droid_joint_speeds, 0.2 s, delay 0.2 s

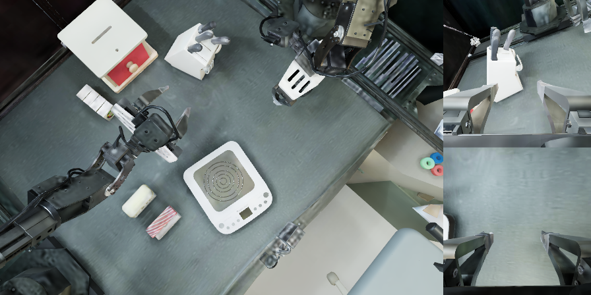R joints 32 -19 52 -20 52 136, -79 -240 89, 19 21 -96, 0 -98 -21, 61. L joints 6 12 38 -7 -32 30, 68 -44 144, 15 -94 -32, -92 -2 -39, 52. Camera -137 24 710, 12 -11 -99, -72 -69 -1

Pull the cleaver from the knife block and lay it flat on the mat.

[0.00, 0.00, 0.00, 0.00, 0.00, 0.00, 0.00, 0.04, 0.24, -0.22, 0.02, -0.17, 0.14, 0.16]
